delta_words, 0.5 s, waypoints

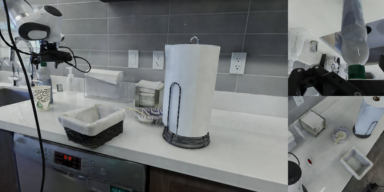R -526 91 953, -43 74 52, -75 3 -66, 88. Camera 290, 1 23 97, 100 -3 0

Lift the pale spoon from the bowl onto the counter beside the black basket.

R right 90 up 14 near 60 tipnear 5 ccw 8 tipright 6 close 40
